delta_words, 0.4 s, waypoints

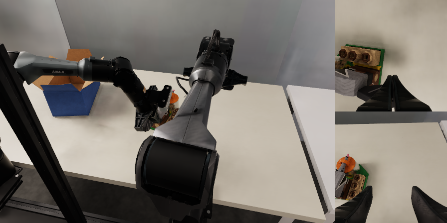R 140 362 566, 21 71 67, 96 -1 -29, 54. L -34 508 565, 36 92 18, -25 28 -93, 0. Camera 630, 1 64 77, 100 -1 0

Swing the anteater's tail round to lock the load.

R right 0 close 1 L right 1 down 11 away 2 tipright 1
